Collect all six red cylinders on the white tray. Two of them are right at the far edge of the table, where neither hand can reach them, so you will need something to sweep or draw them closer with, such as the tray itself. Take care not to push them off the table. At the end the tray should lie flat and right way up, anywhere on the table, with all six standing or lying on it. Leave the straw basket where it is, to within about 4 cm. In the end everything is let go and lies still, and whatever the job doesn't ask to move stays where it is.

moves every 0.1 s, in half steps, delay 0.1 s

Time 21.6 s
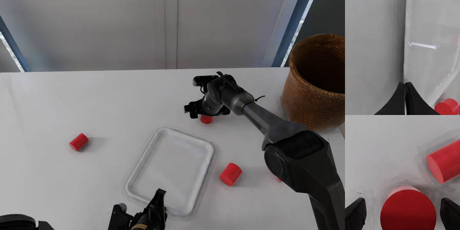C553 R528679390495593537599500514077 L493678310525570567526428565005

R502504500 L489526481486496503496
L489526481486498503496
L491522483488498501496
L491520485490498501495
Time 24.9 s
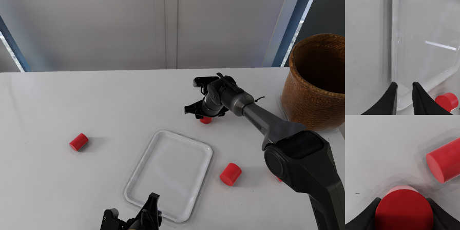C553 R528680389495593537599500514044 L490673304525573563526432569019

hold
R500494500 L502486500500502500540
R500488498 L502472498502504500540
R494476494500498500490 L523456519504520504533
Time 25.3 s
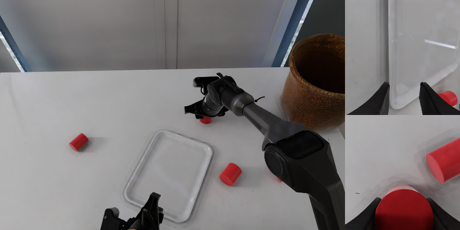C553 R528680389495593537599500514044 L491670304527572564528431567053

R489466487500496500490 L544450539505534510514
R473458478500490502490 L559454585511560525505
R458454468500482500490 L561462624518580537500
R439462450498474500490 L526478650521590549500
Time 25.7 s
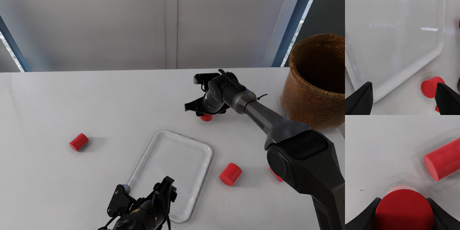C553 R527675389495592538599500515044 L498662314535571562545430555066

R423472438496468500490 L491492656525594559500
R416480427496462500490 L438506645520590563500
R412484425496460500490 L404514633518584563500
R414484421498460500490 L372522609511576561500
